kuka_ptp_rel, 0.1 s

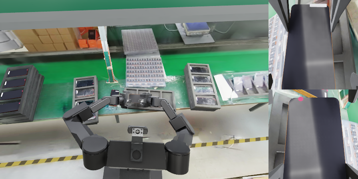R joints -37 25 38 -93 -7 52 33, 479 -31 134, 43 64 -63, 82 0 57, 74. L joints 51 -40 -67 96 19 -30 -17, 465 62 147, 40 -72 -56, -82 -2 -57, 99. Camera -91 17 1198, 53 1 -85, 6 -100 2

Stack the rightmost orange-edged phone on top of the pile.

R: PTP_REL {A1 0.20, A2 0.03, A3 0.07, A4 0.07, A5 0.21, A6 -0.22, A7 -0.23}
R: GRIP(33.0)
L: PTP_REL {A1 -0.01, A2 0.03, A3 0.01, A4 0.07, A5 0.01, A6 0.02, A7 -0.05}
L: GRIP(100.0)
